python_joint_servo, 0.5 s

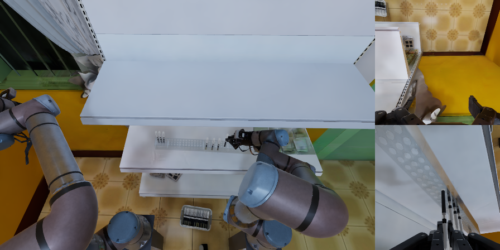R joints 63 -94 141 -140 -43 -84, 462 -170 704, 37 64 -67, -86 51 1, 11. L joints 128 -96 93 -110 -106 36, 387 683 992, 48 1 -88, 1 100 2, 88. Camera -109 29 1656, 57 3 -82, 2 -100 -2
right.servo_j([1.100, -1.639, 2.456, -2.444, -0.746, -1.461])
right.gripper.move(0.011)
left.servo_j([2.241, -1.680, 1.622, -1.915, -1.856, 0.633])
left.gripper.move(0.088)

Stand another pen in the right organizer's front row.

right.servo_j([1.104, -1.490, 2.513, -2.649, -0.746, -1.456])
right.gripper.move(0.002)
